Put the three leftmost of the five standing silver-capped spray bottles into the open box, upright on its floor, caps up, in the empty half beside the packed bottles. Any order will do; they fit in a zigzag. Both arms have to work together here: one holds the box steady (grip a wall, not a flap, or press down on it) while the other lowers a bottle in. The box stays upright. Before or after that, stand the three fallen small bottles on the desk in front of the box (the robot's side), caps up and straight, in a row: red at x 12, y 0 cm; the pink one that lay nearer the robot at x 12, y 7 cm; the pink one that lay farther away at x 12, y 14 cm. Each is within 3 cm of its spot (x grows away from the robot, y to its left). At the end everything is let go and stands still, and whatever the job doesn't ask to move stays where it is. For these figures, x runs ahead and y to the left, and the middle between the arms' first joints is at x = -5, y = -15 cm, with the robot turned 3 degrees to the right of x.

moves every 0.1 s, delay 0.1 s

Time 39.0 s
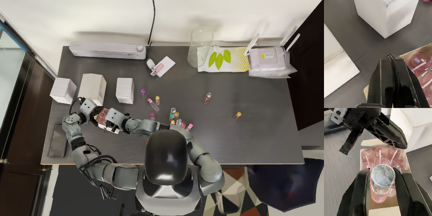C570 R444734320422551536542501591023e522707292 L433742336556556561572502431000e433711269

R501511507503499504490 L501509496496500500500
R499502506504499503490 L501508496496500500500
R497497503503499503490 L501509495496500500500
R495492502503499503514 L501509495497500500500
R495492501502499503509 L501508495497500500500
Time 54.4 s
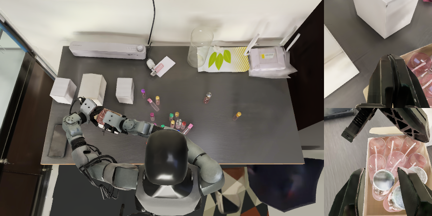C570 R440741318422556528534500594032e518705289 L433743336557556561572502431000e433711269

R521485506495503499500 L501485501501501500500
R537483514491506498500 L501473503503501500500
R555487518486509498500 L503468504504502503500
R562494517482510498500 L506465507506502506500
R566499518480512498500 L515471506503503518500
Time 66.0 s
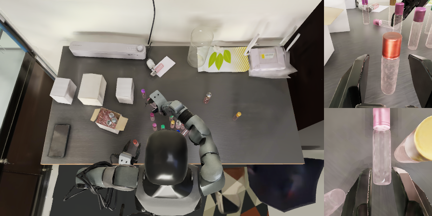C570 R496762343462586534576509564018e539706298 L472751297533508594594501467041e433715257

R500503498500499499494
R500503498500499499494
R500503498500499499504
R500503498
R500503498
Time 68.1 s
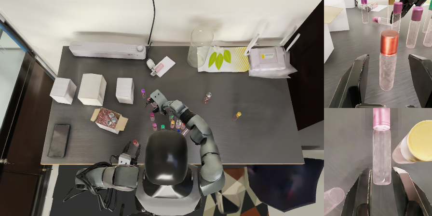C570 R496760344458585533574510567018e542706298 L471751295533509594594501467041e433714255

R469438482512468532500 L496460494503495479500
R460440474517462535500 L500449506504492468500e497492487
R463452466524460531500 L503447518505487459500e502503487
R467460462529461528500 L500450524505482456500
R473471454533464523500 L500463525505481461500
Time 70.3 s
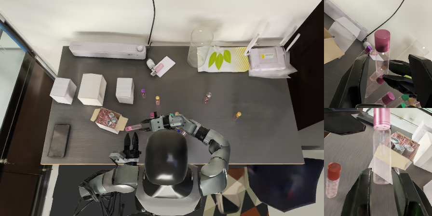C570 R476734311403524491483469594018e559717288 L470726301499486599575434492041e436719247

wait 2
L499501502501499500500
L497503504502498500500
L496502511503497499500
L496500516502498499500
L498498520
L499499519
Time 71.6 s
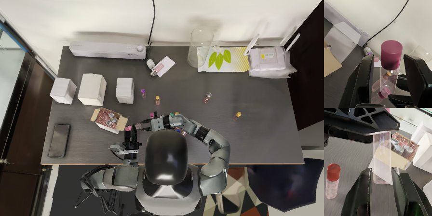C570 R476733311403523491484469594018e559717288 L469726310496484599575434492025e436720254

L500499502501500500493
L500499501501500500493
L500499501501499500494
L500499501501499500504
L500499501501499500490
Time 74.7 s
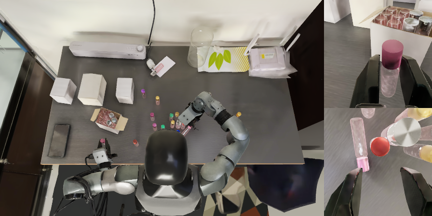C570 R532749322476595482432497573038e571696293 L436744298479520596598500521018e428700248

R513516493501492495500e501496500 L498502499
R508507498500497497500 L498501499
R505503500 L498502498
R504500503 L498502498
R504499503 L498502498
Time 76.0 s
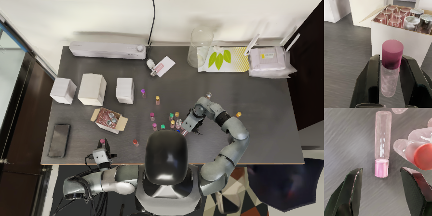C570 R536755318482596479424501565038e571696292 L436744298479520596598501521018e428701248

R504499504
R505500505502502499500 L498502499
R506502507502503499500 L498502500499499501500
R506510507502503498500 L498506500
R506517507501503498500 L499509500
R505521504501502498500 L500512499
R506520503501502498500 L499513499
R507515503502501497500 L499513499
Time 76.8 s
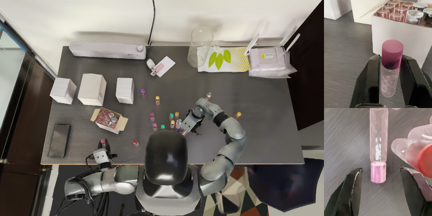C570 R535759319481596479425500567038e569698293 L436747298478521595598501522018e429702248

R506509504502501497500 L499513499
R506504504501501498474 L499509499
R506502503501501498474 L499506499
R506502502501501498485 L499502500500500500524
R506501502501501498494 L499501500500500500524e501501494
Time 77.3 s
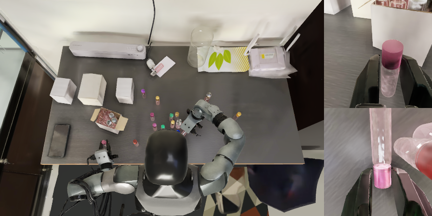C570 R535763319481596480425499567018e568700293 L436751298478521595598502522022e430706247

R507501503501502498494 L499501500500500500517e501500495
R507501503500502498494
R507501503500502498504 L500499502
R508501503
R507501503
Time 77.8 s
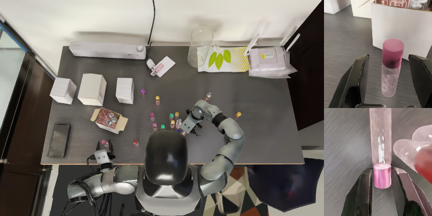C570 R535763319481596480425499566018e568700293 L435751298479521595598501522041e430706246

R507501503501502497500
R507501503501502497500
R507501503501502497500
R507501503
R507501502
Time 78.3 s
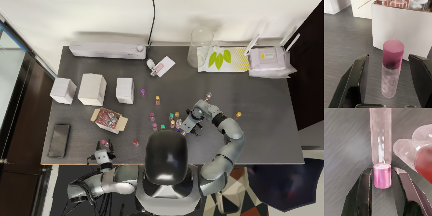C570 R535763319481596480425499567018e568700293 L435751298478521595598501522041e430706246

R507501503
R507501503
R507501503
R507501503
R507501503
R507501503
R507501503
R507501503
R508495502502499498500 L501498495
R509489501504497497500 L502495490
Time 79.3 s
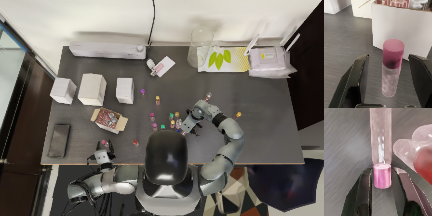C570 R535763319482596481426499567018e569699292 L435751298478521595598502522041e430706245

R509471499513488495500 L508490480500501498500
R508455498521480494500 L513485474500502496500
R500449497529469495500 L523483478500507491500
R489452496532461497500 L532483486501511488500
R480459496533456499500 L546480496503519485500
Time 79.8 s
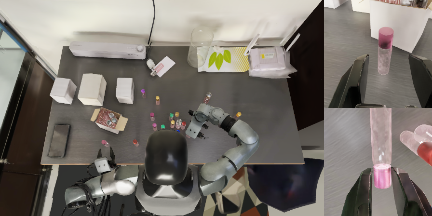C570 R538749318490599501411490544018e577690288 L440748289483524595598497519041e430702242

R477462496533453501500 L556477499504525483500e498490500
R470466495532451503500 L567471506507534482500e497491508
R467467494531450503500 L570467511510538483500
R458470491528449504500e501501499 L569464517513540485500
R454472490527448505500e496505506 L567467515512540485500
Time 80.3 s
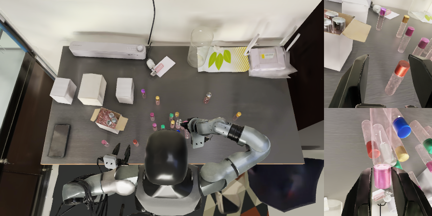C570 R526734313470590532407480468018e581683283 L465735293531511594593477472041e429699245

R446474489525448506500 L548478509508530489500
R442475489525448506500 L529488504503519493500
R435479487521449506500 L512497500500508497500
R434482487520451505500 L505498500500503498500
R436486490517457505500 L502499500
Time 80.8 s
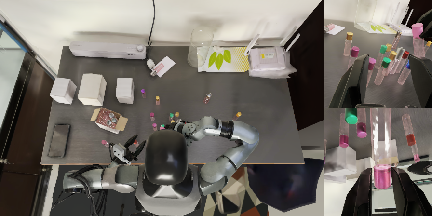C570 R500724303436575518465492407018e574686291 L481728297562496578574472439041e428700253

R441489494515463504500e452507527
R460495500510477502500
R476497505507488501500
R492498509505497501500
R496498506503499501500
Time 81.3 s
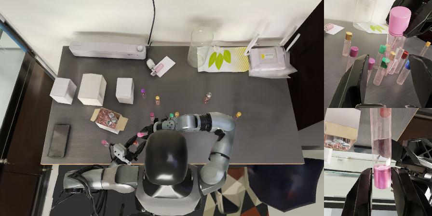C570 R481721298428569498508505400018e557689301 L481728297562496578574471439041e428700253

R498497506
R499498506
R498498506
R498497506
R499497506
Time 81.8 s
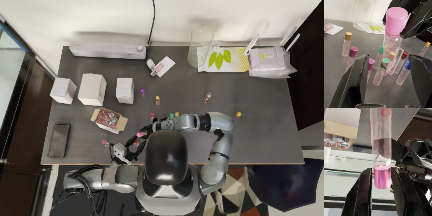C570 R480721298428569497510506401018e557689301 L481728297562495578574471439041e428700253

R499497505
R499497505
R499497506
R499497506
R499497506
R499497505
R499497505 L502500500
R499498505 L505501499499500500500
R499498505 L509501504
R499498505 L513500508
R499498504 L514499512
R499498504 L512500514
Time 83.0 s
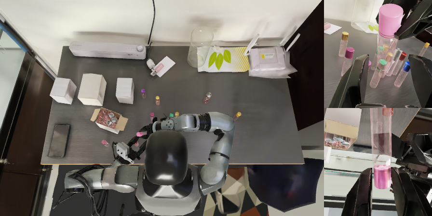C570 R480721298428569497510507401018e557689301 L485728298563496578573470439042e428702254

R499498504 L508500511
R499498504 L504500508
R499498504 L501500504499500500470
R499498504 L500499503500500500470
R499498503 L500499501500500500481
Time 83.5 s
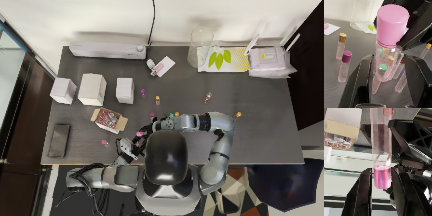C570 R480721298428569497510507401018e557689301 L487728302563496578574470439031e429703255

R499498503 L502497499501501500493
R499498503 L502497499501501500493
R499498503 L502497498501502500494
R499498503 L502497498502502500504
R499498503 L502498498
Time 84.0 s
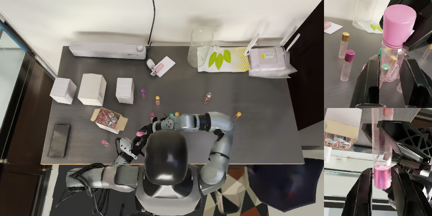C570 R480721298428569497510507401017e557689301 L487728303561498579575469441018e429703255

R499498503 L502498498
R499498503 L502498498
R499498503 L502498498
R499498503 L503498498
R499498503 L503498498
R500499503 L503498498
R500499503 L502498498
R499499503 L502498498
R499499503 L502498498
R500499503 L502498498
R500499503 L502498498
R499499503501501501525 L502498498
R499499503501501501525 L502498499
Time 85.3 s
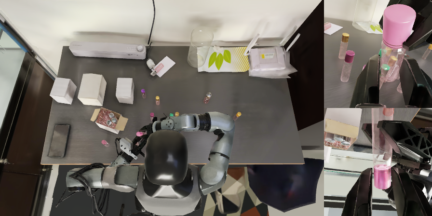C570 R480721298428569497510507401017e557689301 L487728303561497579575470441018e429703255

R500499502501501500517
L497502503499497500500
L497502503499497500500
R501501498 L497502504499497500500
R501501498 L496502504498497500500
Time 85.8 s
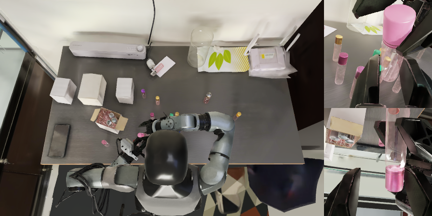C570 R479720300427569500509509401042e557688301 L488727301565495576572471437018e429703255

R505497498 L496502504498497500500
R508494497 L496502504498497500500
R518487499498500499500 L491503505498495501500
R526483500498501499500 L486504506498494502500
R535486506496505499500 L467508509497487508500
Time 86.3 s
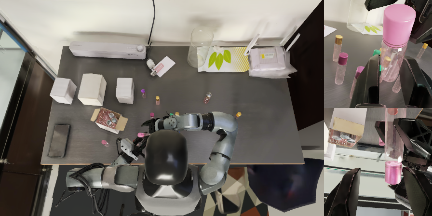C570 R483717301428569500507508401042e560687299 L488727301564495576572471437018e428703255

R538493509494508499500 L450512511496481513500
R546497516493512499500 L437521510494474518500
R552498519493515499500 L435526507494470520500
R557496522496517499507 L440536500492469521500
R558494523498518500507 L446543494489470521500
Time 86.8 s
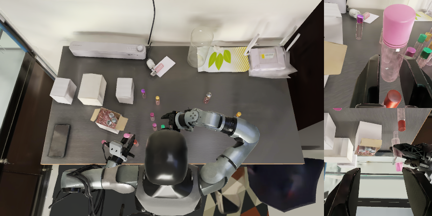C570 R504714309430571508489501401043e576682289 L468735302539515591592485464018e427697253

R561492524501519500505 L460543491488476517500
R563490524503520500500 L469540490488481514500
R559489523506519500500 L480530493492488509500e503512487
R554489521507517501500 L486523495494492505500e503510488
R536491514505511501500 L489512500497494503500
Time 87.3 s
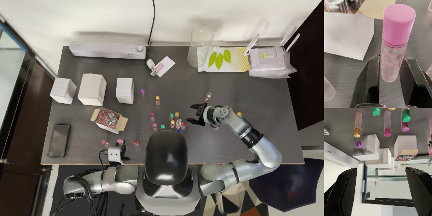C570 R530712320437571531459503409049e587677271 L456750298510533594599499489018e428701249

R521493509504507501500 L491505502499496502500
R507496504502503501500 L492504500499496502500
R505500501 L493503500499496501500
R503501501 L493503500499496501500
R503502500 L493503499499497501500
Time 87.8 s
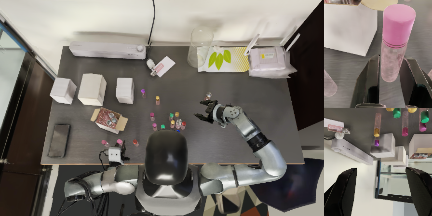C570 R537709323439569540452508413049e587674265 L456752298509533594600500491018e429702247

R502502500 L493503499499497501500
R502502499 L493503500499496501500
R502502499 L493503500499496501500
R502502499 L493503499499496501500
R502502499 L493502500499497501500
R502502499 L493502500499497501500
R502501499 L493502499499497501500
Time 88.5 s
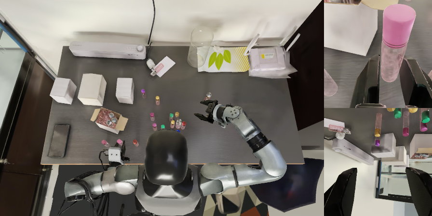C570 R538710323439569540451507413049e587674265 L455752298509533594600500491018e429702247

L493503499499496501500
L493503499498496501500
L493503499498497501500
L494503499498497501500
L493503500499496501500
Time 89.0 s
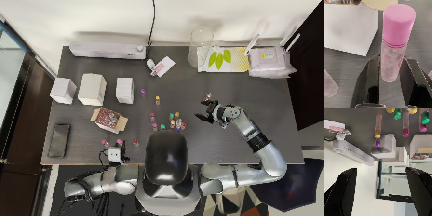C570 R538710323440569540451507413049e587673265 L455752299509533594600501490018e429702247

L493503499499496501500
L493503499499496501500
L493503500499497501500
L493503500499497501500
L491503500497495501500
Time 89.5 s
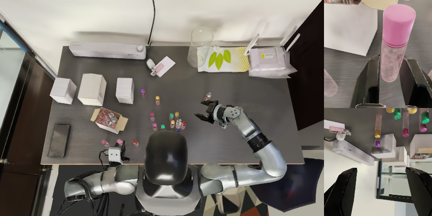C570 R538710323440569540451507413049e587673265 L455752298509533594600500490018e429702247

L489504500496494502500
L490508500496494502500
L491512499497494502500
L492516499497495501500
L492518498497496501500
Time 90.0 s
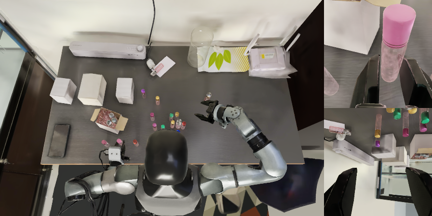C570 R538710323440569540451507413049e587673265 L455753299507535594600501493018e429703247

L492518498498497501500
L492517498498497501500
L492513498498497501500
L492509499498496501500
L493506499499496501524
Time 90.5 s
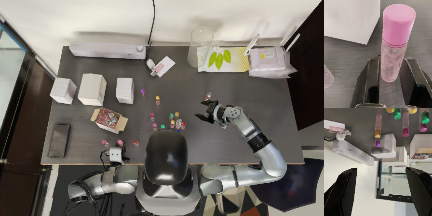C570 R538710323440569540451507413049e587673265 L455759299507536593600501492018e430707246

L493504499499496501524
L493504499499496501516
L493503499499497501500
L493503499498497501500
L493502499498497501500
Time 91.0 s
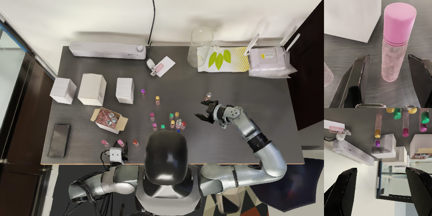C570 R538710323440569540451507413049e587673265 L454759299506536593600501493041e431708246

L493503499498496501500
L494503498498496501500
L493504498499496501500
L494503498499496501500
L493503498499497501500
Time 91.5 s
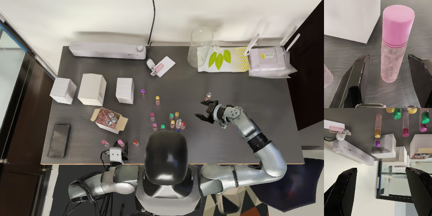C570 R538710323440569540451507413049e587673265 L455759299507536593600501493041e431707246

L494503499499497501500
L494503499498497501500
L493503499498497501500
L493503499498497501500
L493503498498496501500
L493503498499496501500
